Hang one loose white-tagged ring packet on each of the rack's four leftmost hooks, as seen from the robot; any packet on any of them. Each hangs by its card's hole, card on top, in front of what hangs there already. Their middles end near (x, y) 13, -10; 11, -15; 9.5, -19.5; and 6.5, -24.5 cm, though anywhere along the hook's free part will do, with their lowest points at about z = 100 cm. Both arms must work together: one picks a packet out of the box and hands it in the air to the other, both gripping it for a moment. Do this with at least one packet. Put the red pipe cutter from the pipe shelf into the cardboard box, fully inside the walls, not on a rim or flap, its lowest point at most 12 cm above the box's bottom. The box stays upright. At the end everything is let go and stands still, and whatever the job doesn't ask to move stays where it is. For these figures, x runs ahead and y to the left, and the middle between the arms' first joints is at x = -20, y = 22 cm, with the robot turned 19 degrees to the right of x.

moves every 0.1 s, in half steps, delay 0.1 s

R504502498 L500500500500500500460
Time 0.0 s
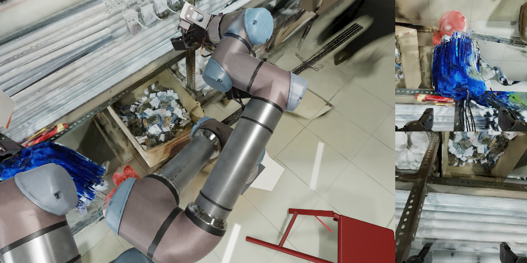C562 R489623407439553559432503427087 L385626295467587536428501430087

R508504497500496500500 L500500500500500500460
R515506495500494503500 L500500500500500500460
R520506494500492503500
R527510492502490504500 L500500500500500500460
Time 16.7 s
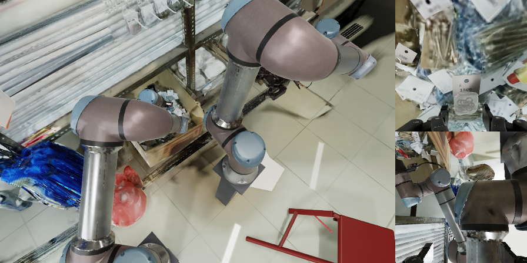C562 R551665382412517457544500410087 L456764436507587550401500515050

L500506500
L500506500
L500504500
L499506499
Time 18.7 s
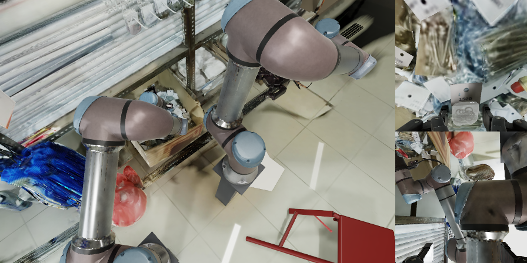C562 R551665382412517457544500410087 L455767436507586550401500514050

L501508499
L501508499
L501510499
L501510499
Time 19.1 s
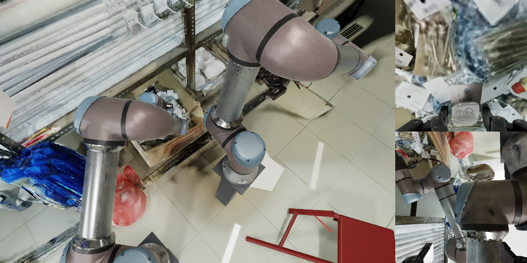C562 R551665382412517457544500410087 L455768436507586550401500514050

L501510499
L501512499
L501508499
L500500500
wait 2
L500496497
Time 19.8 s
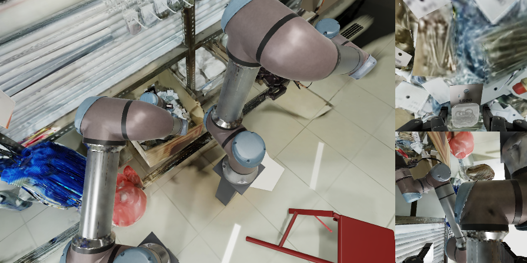C562 R551665382412517457544500410087 L455768437507586550401500514050

L498496496
L498496496
L500496497
L500498497
L500496497
L500496497
L500496497
L501496499
hold
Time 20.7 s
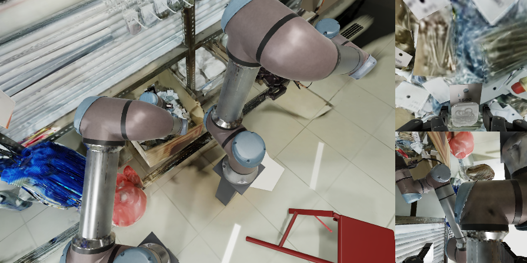C562 R551665382412517457544500410087 L455768436507586550401500514050

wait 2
L500498500501500499460
L500498500501500499460
L500498500501500499460
hold
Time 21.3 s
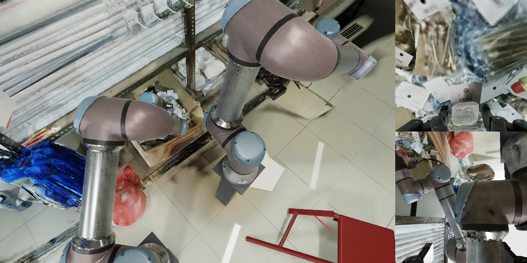C562 R551665382412517457544500410087 L455767436507586550401500514045

L503502497500500500460
L503504497500500500467
L503504497500500500467
L501504499500500500468
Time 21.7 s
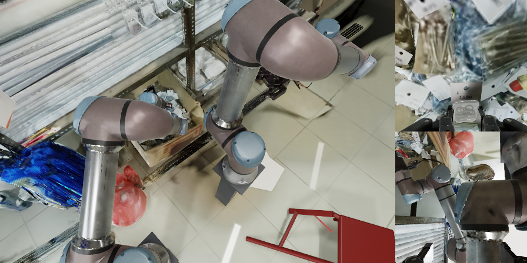C562 R551665382412517457544500410087 L455767437507586551401500514032

L501504499
L501504499
L501504499
L501504499
L501504499
L501504499
L501504499
L501504499
L501504499
L501504499
L501504499
L501504499
L501504499
L501504499
L501492499
L501480499
L504474484496496502490
L506468473493492502490
L516476449489484503490
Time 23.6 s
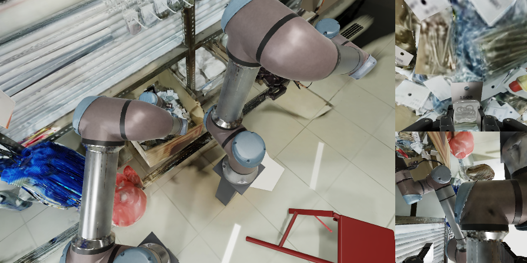C562 R551665382412517457544500410087 L455766436507586550401500513032

L518488423483478506490
L532470403486478500490
L540450389489480495490
L550408381497486483490
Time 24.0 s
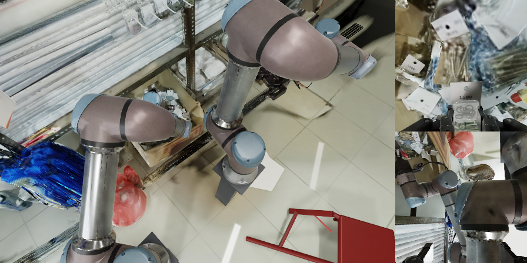C562 R551665382412517457544500410087 L458764428502589545400499506032

L559376377502490474490
R489500503 L565350374508496469490
R475500506 L569336373510498463490
R438500518 L571326374512498462490
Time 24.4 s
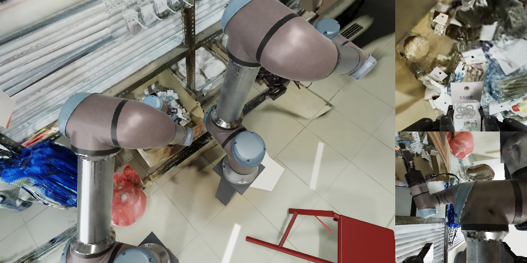C562 R551665382412517457544500410087 L465751413508589545400508501032

R404500528 L571322374513498460490
R359498540 L567312384514492450490
R326498549 L561304393516488443490
R297500547 L550294413518478429490
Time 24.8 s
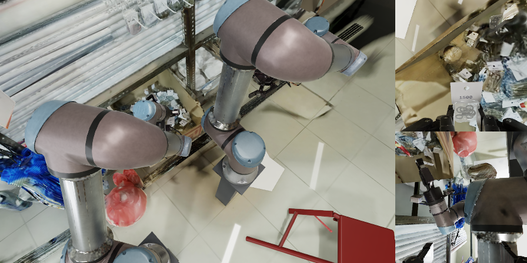C562 R540665386412517457544500410087 L473729398522584550403526501032

R280502542 L541286428518472418490
R280508519 L526288450519464408490
R284514498 L518290467518458401490
R311516477 L509302481516458402490
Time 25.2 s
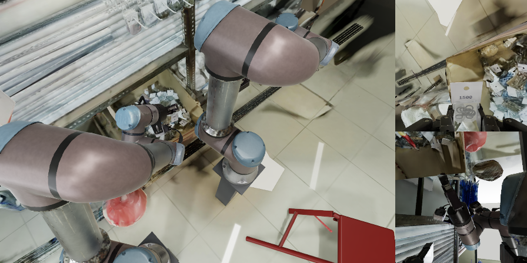C562 R515665391412517457544500410087 L479705389541569560417556493032

R336518463 L504314490515458403490
R378516463 L500338494512462415490
R410514467 L498360496510468426490
R443510476 L497394497509476445490
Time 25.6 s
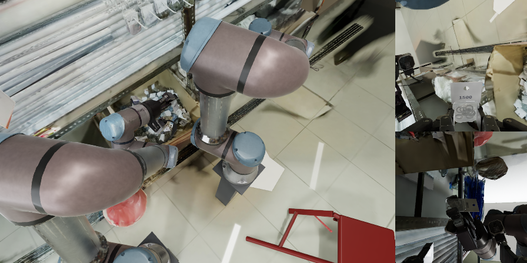C562 R495667388412517457544500410087 L480682388552546572447584485032

R467506485 L497420497506482459490
R483504492 L497448497505488474490
R490502496 L499468499504492484490
R496500499 L497482500503496491490
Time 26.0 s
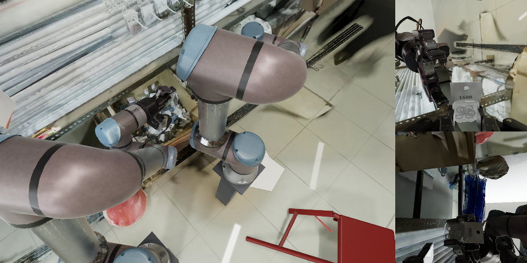C562 R490668386412517457544500410087 L480672388554533578466593484032

L500490500
L499494501
hold
hold
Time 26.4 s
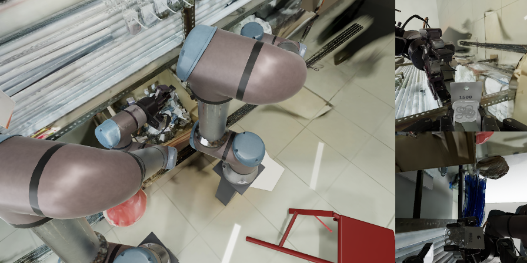C562 R489668385412517457544500410087 L480670388554531578469594484032

hold
R489504495498502496500
R477510489497506492500
R457516481496510490500
R441522474496512490500
R441520474497510492500
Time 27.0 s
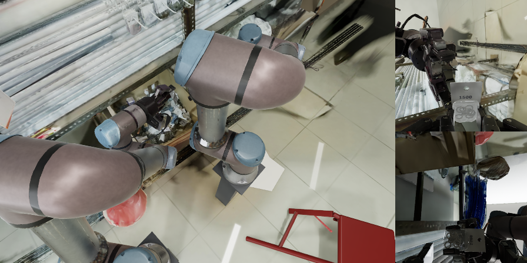C562 R487669384411519458542498409087 L480670388554531578469594484032

R446518476497506494500
R461512482
R477508489
R487504493
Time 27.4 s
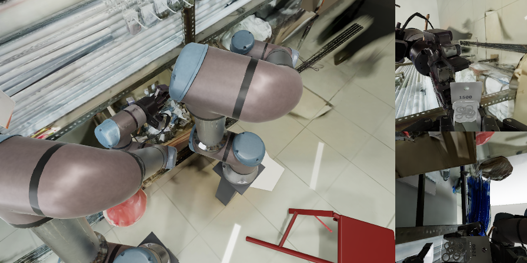C562 R480671382410521461539495408087 L480670388554531579469594484032

R494502497
hold
hold
hold
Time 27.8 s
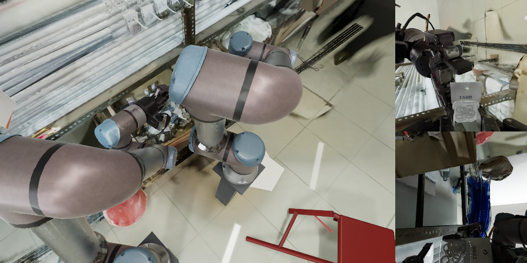C562 R479671381410521461539495408087 L480670388554531579469594484032

R500502500500500500460
R500502500500500500460
R500502500500500500460
hold
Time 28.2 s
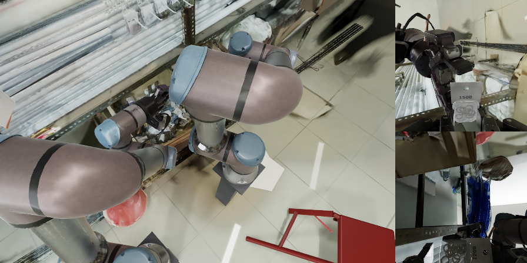C562 R479672381410521461539495408080 L480670388554531579469594484032

R500500500500500500460
R499500499500500500460
R500500497500500500460
R500500497500500500460
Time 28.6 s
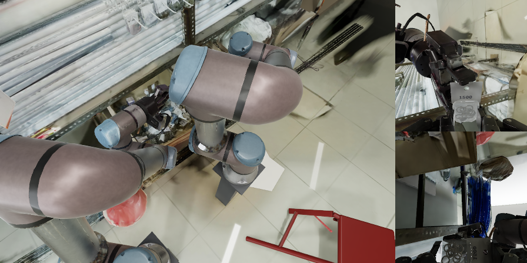C562 R479672381410522461539495408067 L479670388554531579469594484032

hold
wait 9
L500498497500500500528
L500498497500500500528
L497496492500500500528
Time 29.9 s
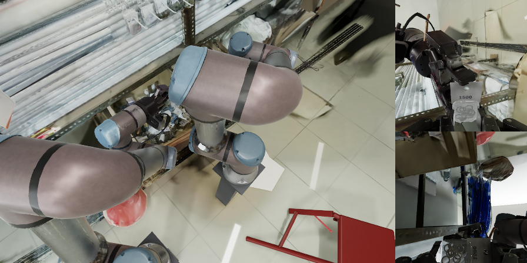C562 R479672381410522461539495408067 L479670388553531579469594484032

L491494486500500500528
R511498505 L480486469500500500526
R523494511 L468482453500500500511
R550482523494504500490 L459478442
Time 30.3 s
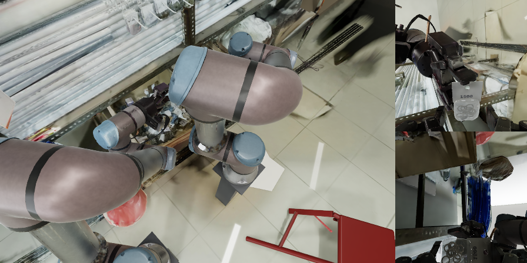C562 R479672381410522461539495408067 L478669386554531579469594484060

R577470535490506499490 L456476436
R590446542469518498490 L462480444
R597424546450526497490 L469484454
R589404543429538496490 L480490469
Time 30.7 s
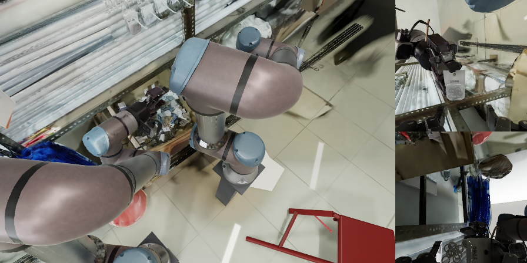C562 R487668385409520463536490407067 L474667379554531579469594484060

R579392539415546496490 L487494482
R569384535405552495490 L493498490
R563380533399554495490 L496500496
R560378533397556495490 L497500497
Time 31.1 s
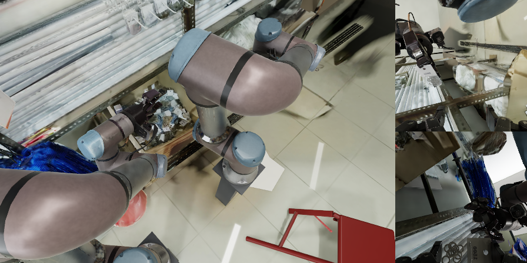C562 R497656389404511475519459411067 L472665376554531579469594485060

R560378533397556495490
R557378533395558497490
R557378533395558497490
R557378533395558497490
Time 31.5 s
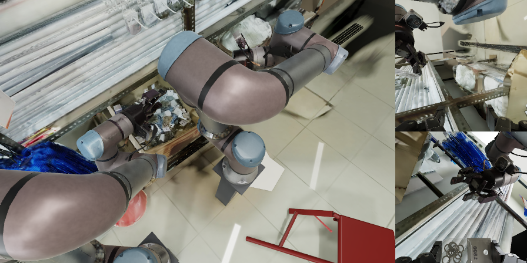C562 R504642393400507494499424435067 L472665376554531579469594484060

R557380533395558497490
R556386531399554495490
R552390530404552497490
R544408526418544496490
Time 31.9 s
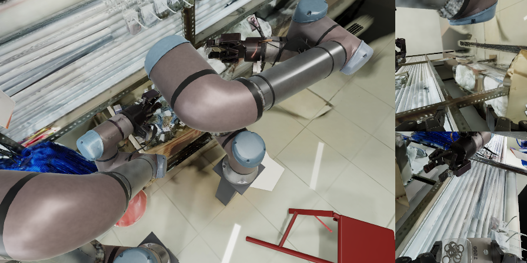C562 R511627397402511514486404475067 L472665376554531579469594484060

R536422520432538496490
R529438516445530497490
R524448512456526497490
R517464508470518499490
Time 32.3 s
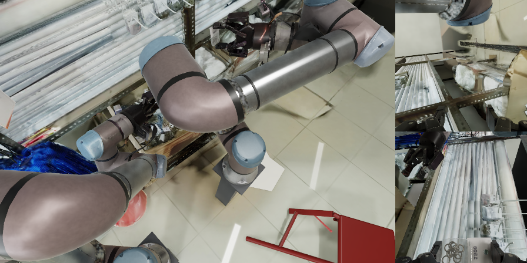C562 R516617400405519526483402508067 L471665376554531579469594484060

R511476505482512499490
R507486504490506499490
R503494503494504500490
R503496503
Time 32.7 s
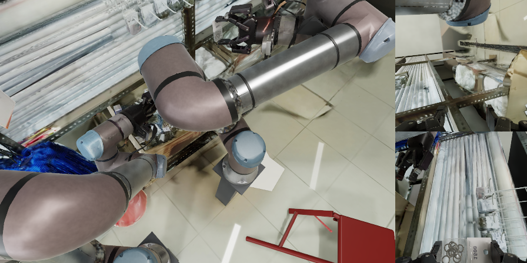C562 R517614401407522529483403518067 L471665376554531579469594484060

hold
hold
hold
R492492500
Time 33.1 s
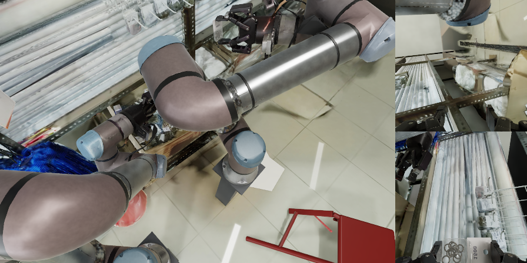C562 R517614401407522529483403519067 L471665376554531579469594484060

R480484500
R453466500
R428448497
R412444505
R404446513
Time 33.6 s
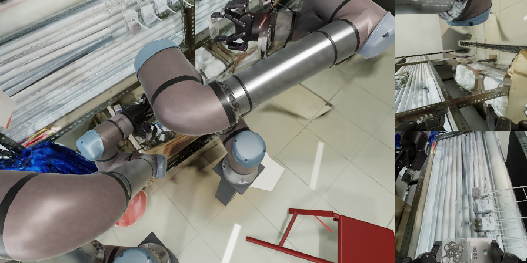C562 R513610401407522530483403520067 L471665376554531579469594484060

R418460519
R434474523
R457484517
R475492512
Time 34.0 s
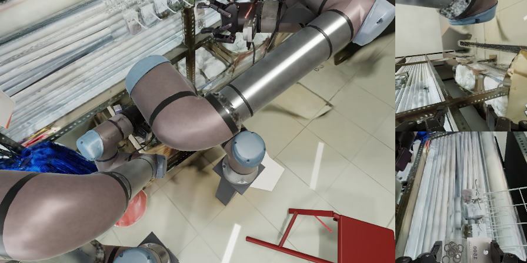C562 R503605403407522530483403520067 L471665376553531579469594484060

R486496506
R493498504
hold
hold
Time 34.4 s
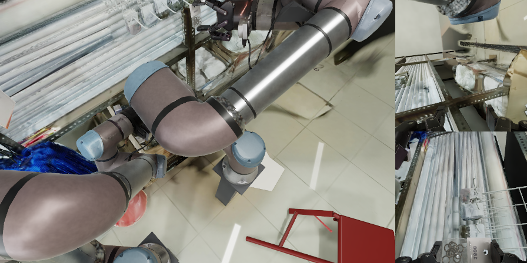C562 R501604404407522530483403520067 L471665376554531579469594484060

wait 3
R499502501
R497502503
R496502504
R494502506
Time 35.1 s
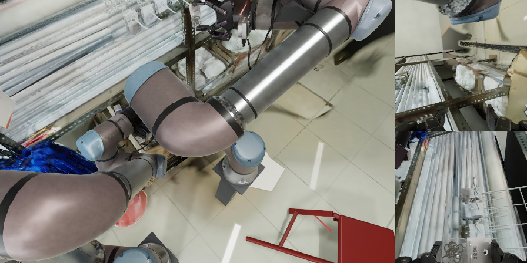C562 R500604404407522530483403520067 L471665376554531579469594484060

R494502506
R494502506
R494502506
R494502506
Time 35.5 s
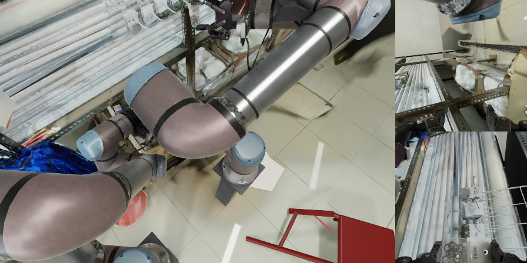C562 R500604405407522530483403519067 L471665376554531579469594484060

R494502506
R494502506
R496502504
R496502504
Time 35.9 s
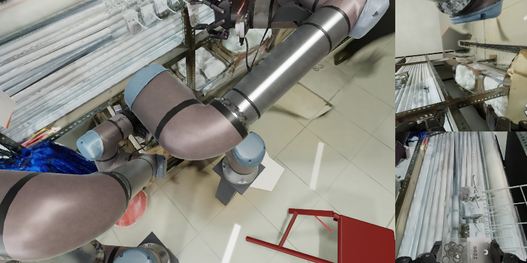C562 R499605406407522530483403519067 L471665376554531579469594484060

R496502504
R496502504
R496502504
R494502506
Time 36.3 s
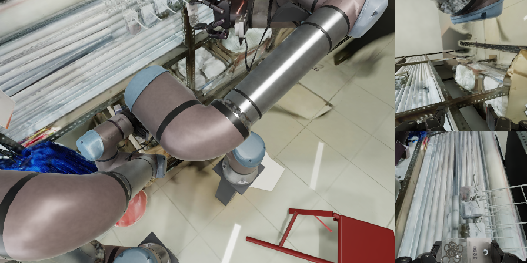C562 R499605406407522530483403519067 L471665376554531579469594484060

R494502506
R496504507
R495504509
R495504509
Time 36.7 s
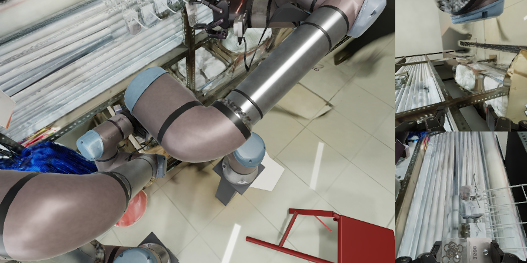C562 R498605407407522529483403519067 L471665376554531579469594484060

R495504509
R493506510
R493504510
R490504510
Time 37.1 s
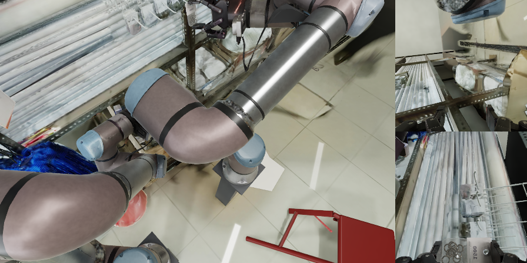C562 R497606408407522530483403519067 L471665376554531579469594484060

R489502512
R486502514
R485502516
R483500517
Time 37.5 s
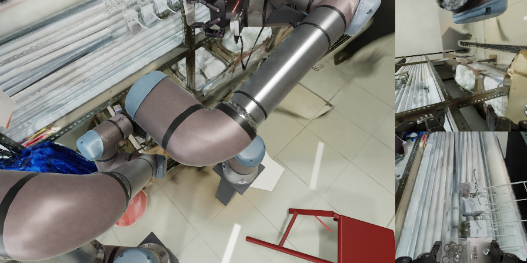C562 R496606409407522530483403519067 L471665376554531579469594484060

R482500519
R482500519
R486500514
R492502509
